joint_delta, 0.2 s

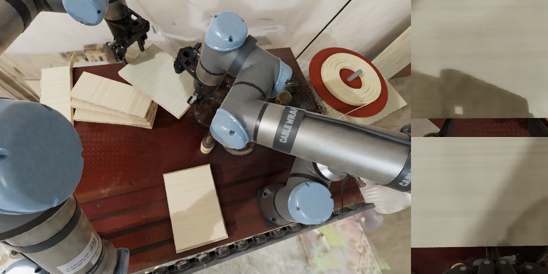R joints -42 -84 -119 -60 89 8, 401 -122 179, 9 8 -99, 64 -77 0, 0. L joints -102 -121 -73 -81 85 128, 626 65 165, -9 -8 -99, -64 77 0, 84. Camera 83 -1 748, 30 -19 -93, -24 -96 12

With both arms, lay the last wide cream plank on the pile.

R531531480495492545500 L490524468503496510499
